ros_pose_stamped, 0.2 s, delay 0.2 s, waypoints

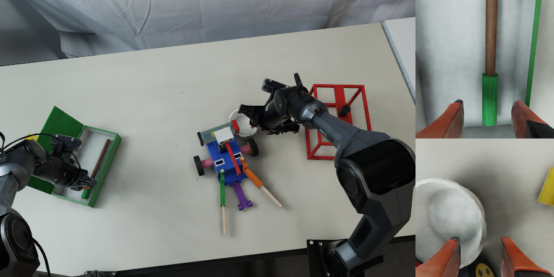R 367 -170 63, 20 16 -97, -40 -89 -22, 25. L 272 339 58, 1 -11 -99, -39 -92 10, 37. Camera 9 -5 867, 39 -1 -92, -12 -99 -4
right_pose: {position: {x: 0.3669, y: -0.1698, z: 0.0635}, orientation: {x: -0.968, y: 0.214, z: -0.080, w: 0.098}}
right_gripper: {position: 0.0252}
left_pose: {position: {x: 0.2719, y: 0.3392, z: 0.0578}, orientation: {x: 0.979, y: -0.198, z: 0.017, w: 0.055}}
left_gripper: {position: 0.0366}

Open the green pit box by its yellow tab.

right_pose: {position: {x: 0.3665, y: -0.1703, z: 0.0639}, orientation: {x: -0.969, y: 0.215, z: -0.081, w: 0.096}}
right_gripper: {position: 0.0262}
left_pose: {position: {x: 0.2681, y: 0.3369, z: 0.0246}, orientation: {x: 0.979, y: -0.196, z: 0.015, w: 0.060}}
left_gripper: {position: 0.0362}
